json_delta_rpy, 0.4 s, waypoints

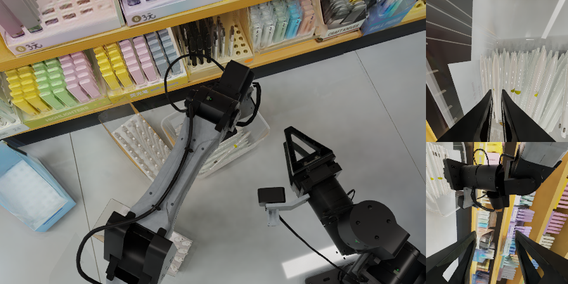R 277 -184 252, 98 15 -10, 8 16 98, 65. L 429 -83 62, 35 1 -94, -91 -23 -34, 17. Camera 150 -3 792, 30 -10 -95, -30 -95 0

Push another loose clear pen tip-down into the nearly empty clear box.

{"right": {"position": {"x": 0.0, "y": -0.1, "z": -0.1}, "grip": 0.67}, "left": {"position": {"x": 1.9, "y": 0.6, "z": -5.3}, "rotation": {"roll": 0.2, "pitch": 0.4, "yaw": -0.1}, "grip": 0.17}}
